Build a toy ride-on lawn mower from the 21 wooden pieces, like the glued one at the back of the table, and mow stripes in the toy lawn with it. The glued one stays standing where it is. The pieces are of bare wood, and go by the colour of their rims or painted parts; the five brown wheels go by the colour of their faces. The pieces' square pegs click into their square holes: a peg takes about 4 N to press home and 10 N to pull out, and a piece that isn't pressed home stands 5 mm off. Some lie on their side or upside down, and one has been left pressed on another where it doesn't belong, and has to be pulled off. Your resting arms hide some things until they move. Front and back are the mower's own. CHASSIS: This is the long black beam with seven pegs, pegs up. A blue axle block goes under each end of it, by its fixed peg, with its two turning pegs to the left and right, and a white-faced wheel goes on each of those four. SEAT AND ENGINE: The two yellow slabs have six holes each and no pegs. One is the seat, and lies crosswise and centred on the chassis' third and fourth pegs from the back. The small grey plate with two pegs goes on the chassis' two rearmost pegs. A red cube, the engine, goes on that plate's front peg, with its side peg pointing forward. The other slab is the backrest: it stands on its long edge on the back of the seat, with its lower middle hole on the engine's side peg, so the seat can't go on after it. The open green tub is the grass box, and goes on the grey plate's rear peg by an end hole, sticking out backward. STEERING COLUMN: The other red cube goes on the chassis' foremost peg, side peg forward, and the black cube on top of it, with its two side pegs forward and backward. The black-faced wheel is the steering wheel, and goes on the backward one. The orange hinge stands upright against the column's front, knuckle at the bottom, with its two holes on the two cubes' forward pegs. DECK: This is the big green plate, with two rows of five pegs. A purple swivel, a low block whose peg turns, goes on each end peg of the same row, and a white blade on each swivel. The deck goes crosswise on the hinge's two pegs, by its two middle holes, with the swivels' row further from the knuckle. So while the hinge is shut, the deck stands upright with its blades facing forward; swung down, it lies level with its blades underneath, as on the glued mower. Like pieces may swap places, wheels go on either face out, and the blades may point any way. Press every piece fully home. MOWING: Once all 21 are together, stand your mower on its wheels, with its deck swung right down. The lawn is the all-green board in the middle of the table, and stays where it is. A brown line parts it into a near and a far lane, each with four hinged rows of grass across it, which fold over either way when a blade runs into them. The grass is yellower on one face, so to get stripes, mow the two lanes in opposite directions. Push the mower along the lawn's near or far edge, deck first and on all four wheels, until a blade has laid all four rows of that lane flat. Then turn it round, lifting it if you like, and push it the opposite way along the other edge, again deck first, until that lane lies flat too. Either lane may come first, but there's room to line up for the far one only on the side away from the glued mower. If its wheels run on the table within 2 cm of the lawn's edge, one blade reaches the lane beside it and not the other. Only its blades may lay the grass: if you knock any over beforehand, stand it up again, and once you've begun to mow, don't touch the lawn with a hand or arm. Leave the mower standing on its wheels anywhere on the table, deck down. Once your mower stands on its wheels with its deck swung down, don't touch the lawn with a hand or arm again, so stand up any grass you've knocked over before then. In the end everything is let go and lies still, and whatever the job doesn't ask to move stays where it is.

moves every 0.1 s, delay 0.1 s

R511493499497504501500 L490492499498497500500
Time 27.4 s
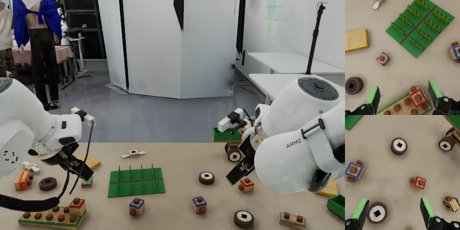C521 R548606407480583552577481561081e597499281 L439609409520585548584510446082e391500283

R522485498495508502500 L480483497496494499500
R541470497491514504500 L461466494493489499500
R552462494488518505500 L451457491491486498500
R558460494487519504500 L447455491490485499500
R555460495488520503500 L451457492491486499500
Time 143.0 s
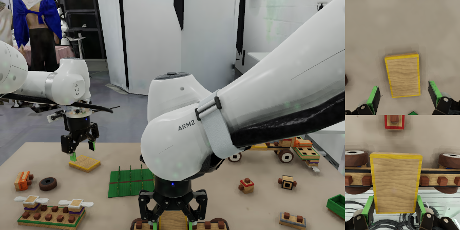C521 R502617365500600501600500500064e582500293 L422626463500600499549501587082e403531349

R500506500
R499506500
R500505501
hold
hold
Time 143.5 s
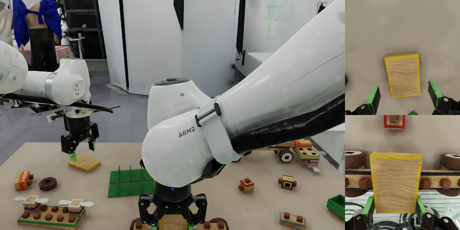C521 R502619365500600501600500500064e582501294 L422626463500600499549501587082e403531349

hold
R500500500500500500518
R500500500500500500518
R500495501500500500518
R500491502500500500511
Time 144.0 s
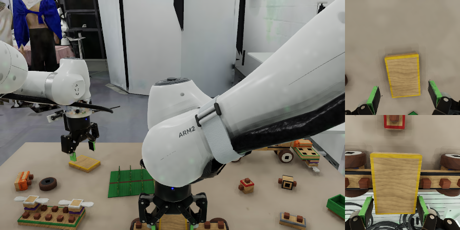C521 R502619366500600501600500500074e582501295 L422626463500600499549501587082e403531349

R500483510
R501479517
R501484519499500500460
R500494515499500500460
R499501506499500500460
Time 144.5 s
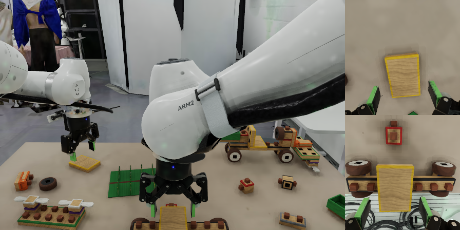C521 R502611373500600501600500500068e582501296 L422626463500600499549501587082e403531349

R499500502500500500462
R500499499500500500471
R499499499500500500480
R500499499500500500490
hold
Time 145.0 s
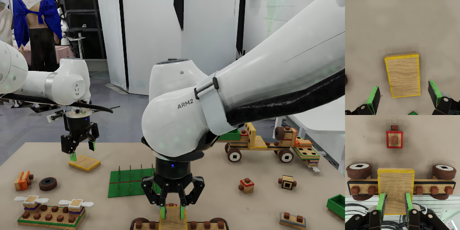C521 R502611374500600501600500500030e582501297 L422626463500600499549501587082e403531349

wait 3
R500503499
R500506500
R500508500
R499508502
R499508501
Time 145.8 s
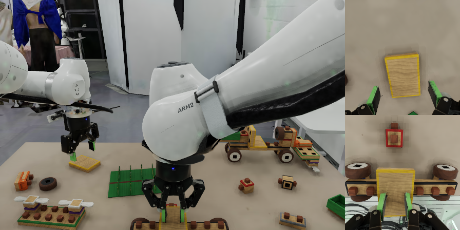C521 R502613373500600500600500500030e582501298 L422626463500600499549501587082e403531349

R499509501
R499511501
R500512501
R500512501
R500500500
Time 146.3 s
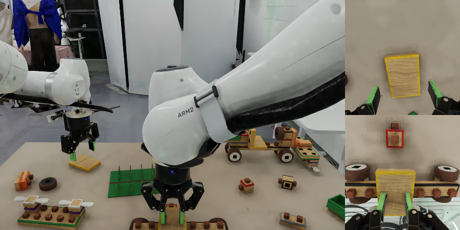C521 R502615373500600501600500500030e582501299 L422626463500600499549501587082e403531349

R500500500
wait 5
R501495501
R502491502500498500500
R512486511499489503500
R522485518499481505500
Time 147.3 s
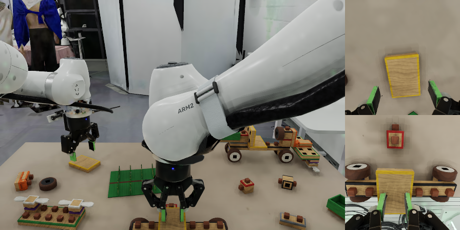C521 R503612374499600501600501504030e582501298 L422626463500600499549501587082e403531349

R535493528499475508500
R524500519500481506500
R525505521500480507500
R515503514500483504500
R527503523500480507526
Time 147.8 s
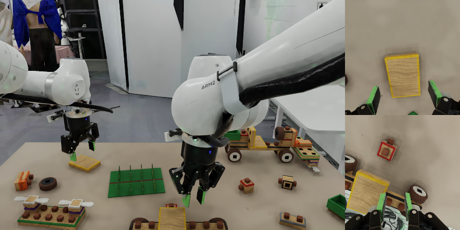C521 R516610385489599497590511541030e585500296 L422626463500600499549501587082e403531349

R517503516501483505526
R526502524501480508522
R518502516502483505513
R526503524502480508505
R517502516502484505500
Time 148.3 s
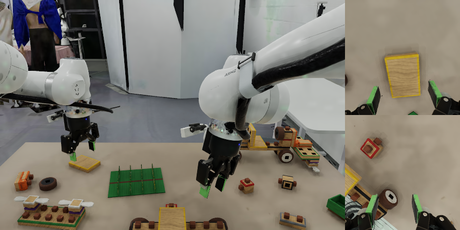C521 R528612395480598493569519570056e587501301 L422626463500600499549501587082e403531349

R526503524502480508500
R517502516503483505500
R527502524504480508500
R517501516503484506500
R528502525503480509500
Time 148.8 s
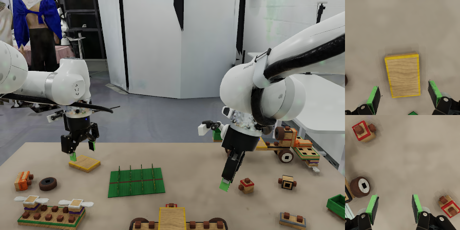C521 R541613407470595490537521590056e591502308 L422626463500600499549501587082e403531349

R534504531507470511500
R528503525505481509500
R529504526505480510500
R528506528510471511500
R543510537511470514500
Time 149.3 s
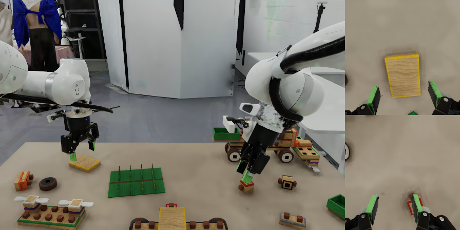C521 R554615418461591486493513599056e596505318 L422626463500600499549501587082e403531349

R535512528507479511500
R515507517505487507500
R500500506503494502500
R501500502
hold
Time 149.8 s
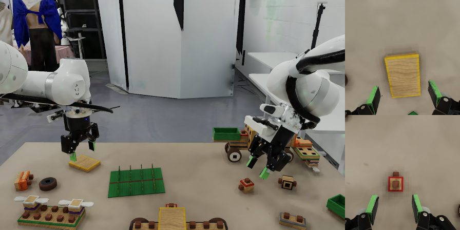C521 R566619428452586483465500594056e603511330 L422626463500600499549501587082e403531349

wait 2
R494510498
R488521496
R485527496
R488523498
R492514498
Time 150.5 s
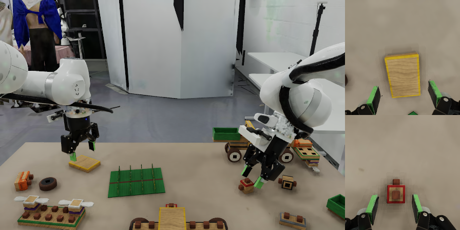C521 R561628427453586482465500594056e602513332 L422626463500600499549501587082e403531349

R494511498
R496506499500500500460
R499502501500500500460
R501499501501500500460
R501499501500500500460
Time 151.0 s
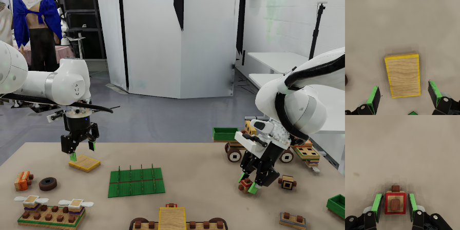C521 R560631426453586483465500594033e602513333 L422626463500600499549501587082e403531349

R500500500500500500467
R500500500500500500468
R500500500500500500468
R503493495500504499468
R506487489500507498490
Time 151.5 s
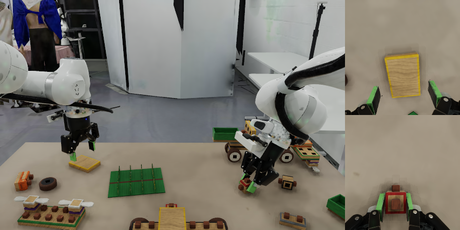C521 R560631426452586483467501594032e601511328 L422626463500600499549501587082e403531349

R515479470501517497490
R521477456501526497490
R527479444502532498490
R526480443502533500490
R523488450502530502490
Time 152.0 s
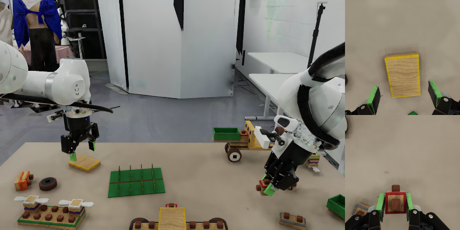C521 R570620408452588503508501600032e596501305 L422626463500600499549501587082e403531349

R522494455501526503490
R512501474501515502490
R506505488501507501490
R500505499
R501503500
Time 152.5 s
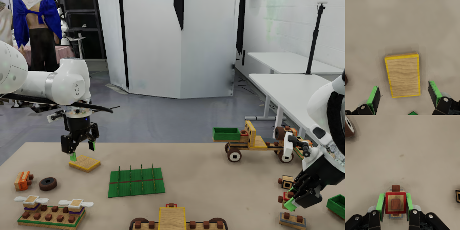C521 R577619393453586519539500592032e589499280 L422626463500600499549501587082e403531349

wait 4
R500503500
R500506500
R500508500
R500508501
R500507501
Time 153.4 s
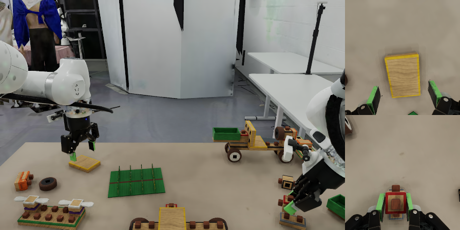C521 R577621393453586520539500592032e589499282 L422626463500600499549501587082e403531349

R500507501
R500506501
R500505501
R500505501
R500505500
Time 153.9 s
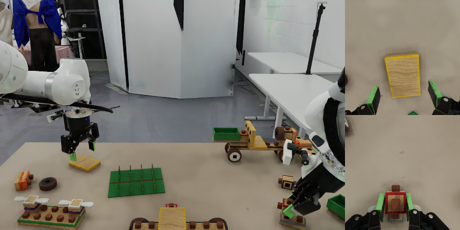C521 R577623393453586520539500592032e590499284 L422626463500600499549501587082e403531349

R500506500
R499506500
R499507501
R500507501
R500507501
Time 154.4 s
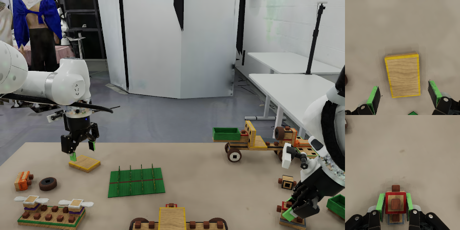C521 R577626393453586520539500592032e591499286 L422626463500600499549501587082e403531349

R500508500
R500508500
R500508500
R500500500
hold
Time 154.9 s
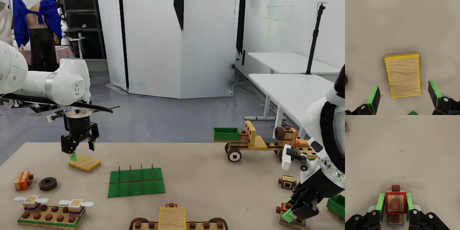C521 R577627393453586520539500592032e591499288 L422626463500600499549501587082e403531349

hold
hold
hold
L501511501
L501522501
L501526502
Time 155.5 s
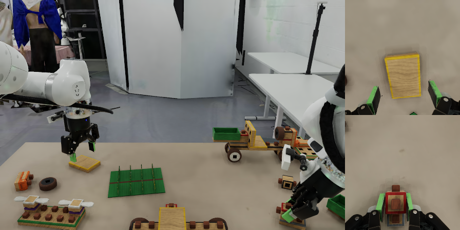C521 R577627393453586520539500592032e591499288 L423630463500600499549501587082e403532349

L500519502
L500505501501500500460
L500501500501500500460
L501500500500500500460
L500500500500500500460
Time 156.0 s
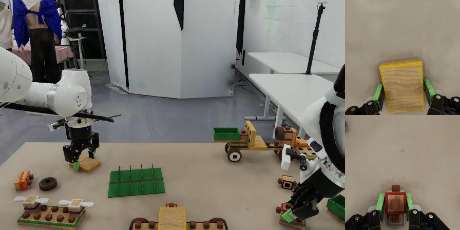C521 R577627393453586520539500592032e591499288 L423635463500600500549500587066e404534351

L500500500500500499460
L500500500500500499460
R494493501500499502490 L505492496500502498460
R487486502500498503490 L509484492500504496490
R467476505501495506490 L523471478501510489490
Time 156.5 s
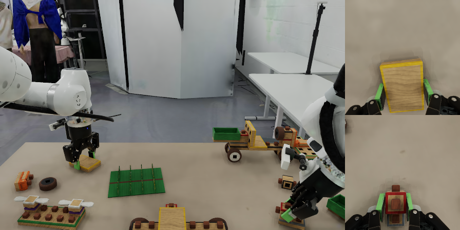C521 R576626393452586519538501592032e591499287 L424633462501600500551499586064e403532349

R451472507501493508490 L531466466501516484490
R439473509501492510490 L538466458503518480490
R438475510501491511490 L540468457504519479490
R438477510502491512490 L542469458506519479490
R438477511502491512490 L542467458508519479490
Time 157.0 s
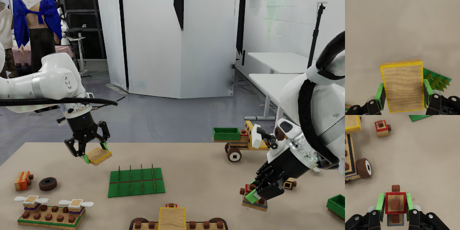C521 R548613396437577512524504597032e590499287 L442616445532595500571476567064e398517334

R438476511502492512490 L542466458510518479490
R437476511502492512490 L541468457510517479490
R437476512503493512490 L541468458512516479490
R438476511504493512490 L542467458513515478490
R440477511504493512490 L541466457514514479490
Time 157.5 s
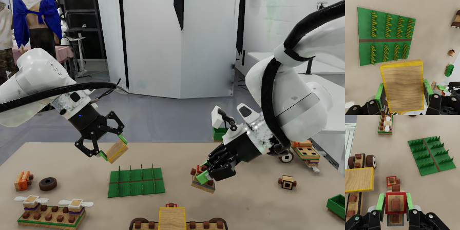C521 R516601400421562505508503600032e589500296 L465598424565576501572439534064e398506315

R444478510503494512490 L540466457515514479490
R462485508502496508490 L541472463514511481490
R477490506502498505490 L542479467513509483490
R492495503 L533493480508505490490
R497498502 L524500491504501495490
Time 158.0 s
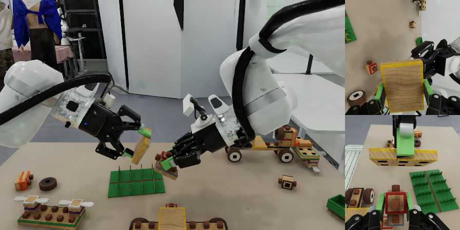C521 R495593403413550500500500600032e588501305 L487584404586551500551414502064e400502300

L509503500
L504501501
hold
hold
hold
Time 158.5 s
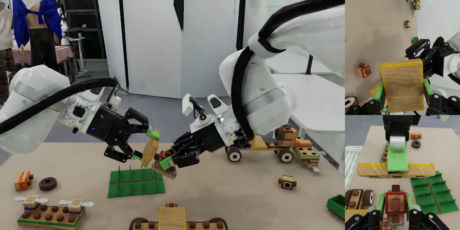C521 R495593403413550500500500600032e588501305 L491585404587549502549413500064e401502300

hold
hold
L504501499
L506502499
L506502500
L504501501
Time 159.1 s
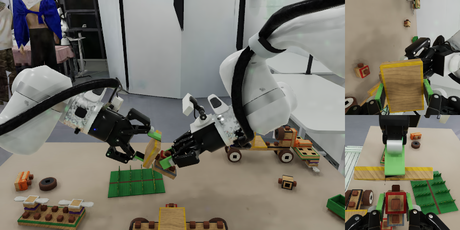C521 R495592403413549500500500600032e588501305 L492585403587549501549413500064e401502300

L503501500
L504502500
L505503501
L505503501
L506503501
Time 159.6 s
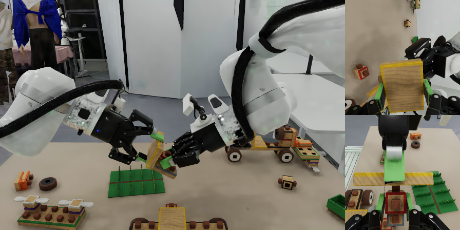C521 R495593404413549500500500600032e588501305 L494586403587549501549413500064e401502301

L507503500
L506503500
L506503500
L507504499
L508504499
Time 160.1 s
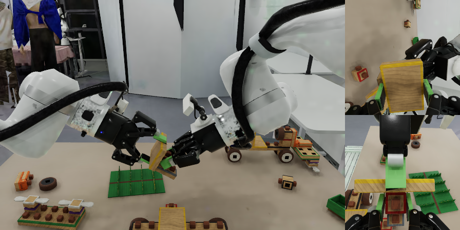C521 R495593403413549500500500600032e588501305 L496587403587549502549413500064e401502302

L507504500
R498498500 L508504499
R497498499 L509505499
R496497499 L508504498
R495496499 L507503498
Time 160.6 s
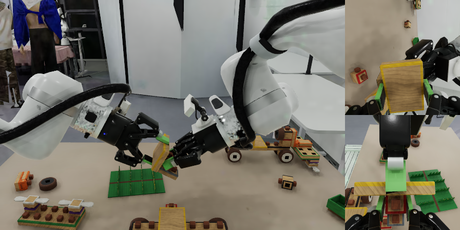C521 R496593404413550501501500600032e588501305 L497588404587549502549413500064e402503303

R494495499 L500500500
R494495499
R494496498
R496497498 L502502499
R496498498 L502502499
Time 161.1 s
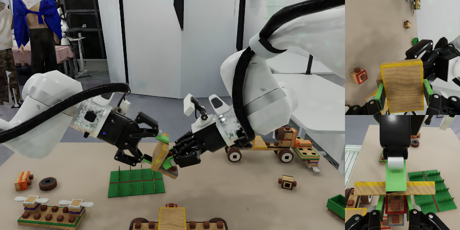C521 R496593404413550501501500600032e588501305 L497588404587549502549413500064e402503303

R496498498 L502502499
R496498498 L502502499500500500518
R496498498 L502502499500500500518
R496498498 L495500499501500501518
L488498501501500501511
R501501499496502498490 L466501505507503504500
